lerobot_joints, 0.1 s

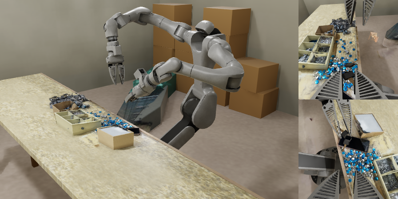R joints 36 -45 -113 -98 54 -40 64, 511 -71 245, -1 37 -93, 100 3 0, 34. L joints 52 76 29 -127 -57 43 -38, 491 76 182, 30 -71 -64, -94 -34 -5, 27. Camera 961 1686 797, -32 -88 -34, -94 34 0
{"right_j1.pos": 35.7, "right_j2.pos": -44.9, "right_j3.pos": -113.3, "right_j4.pos": -97.9, "right_j5.pos": 53.8, "right_j6.pos": -40.2, "right_j7.pos": 64.4, "right_grip.pos": 28, "left_j1.pos": 52.0, "left_j2.pos": 76.1, "left_j3.pos": 28.7, "left_j4.pos": -126.9, "left_j5.pos": -57.0, "left_j6.pos": 43.4, "left_j7.pos": -38.0, "left_grip.pos": 22}

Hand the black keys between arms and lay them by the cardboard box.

{"right_j1.pos": 35.7, "right_j2.pos": -44.9, "right_j3.pos": -113.3, "right_j4.pos": -97.9, "right_j5.pos": 53.8, "right_j6.pos": -40.2, "right_j7.pos": 64.4, "right_grip.pos": 28, "left_j1.pos": 65.0, "left_j2.pos": 86.1, "left_j3.pos": 22.4, "left_j4.pos": -127.9, "left_j5.pos": -64.2, "left_j6.pos": 32.6, "left_j7.pos": -31.8, "left_grip.pos": 20}
